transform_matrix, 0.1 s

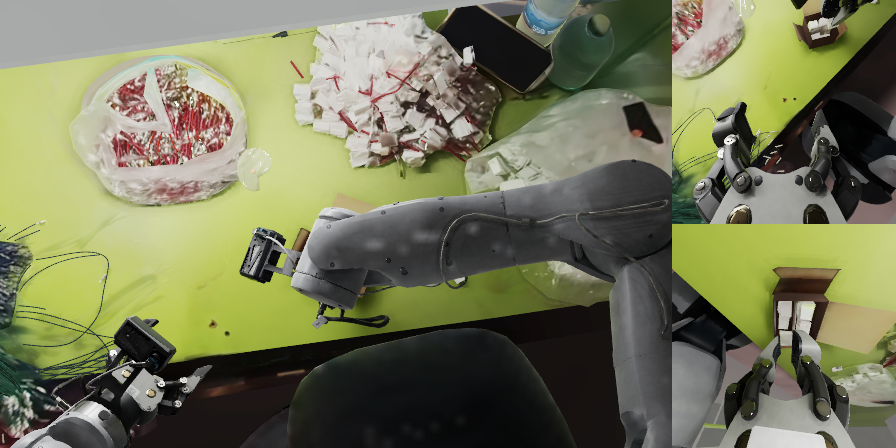R 302 7 51, 0 -1 -100, 86 -50 1, 14. L 244 235 100, 52 -56 -64, -74 -68 0, 82. Camera 187 32 1277, 15 -3 -99, -19 -98 0
right matrix: 0.505 0.863 0.004 0.302 0.863 -0.505 -0.006 0.007 -0.003 0.006 -1.000 0.051; gripper: 0.014
left matrix: 0.433 -0.737 0.519 0.244 -0.476 -0.675 -0.563 0.235 0.766 -0.003 -0.643 0.100; gripper: 0.082

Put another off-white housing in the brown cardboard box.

right matrix: 0.528 0.849 -0.003 0.300 0.849 -0.528 0.005 0.010 0.002 -0.005 -1.000 0.043; gripper: 0.000
left matrix: 0.432 -0.738 0.519 0.244 -0.476 -0.675 -0.564 0.235 0.766 -0.004 -0.643 0.100
